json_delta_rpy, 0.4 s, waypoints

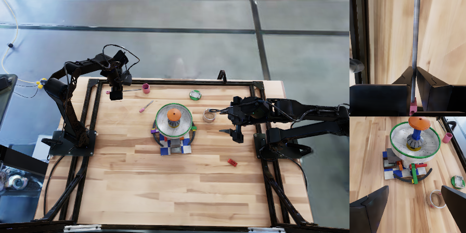R 35 -193 227, 14 70 -70, 99 -9 11, 71. L 285 304 56, 1 -2 -100, -99 -12 0, 6. Camera -314 6 1024, 42 0 -91, 1 -100 1

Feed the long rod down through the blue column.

{"right": {"position": {"x": 2.1, "y": 17.2, "z": 10.0}, "rotation": {"roll": 3.9, "pitch": -2.6, "yaw": -1.9}}, "left": {"position": {"x": -5.0, "y": -8.0, "z": 10.4}, "rotation": {"roll": -2.5, "pitch": 0.2, "yaw": 4.5}, "grip": 0.00}}
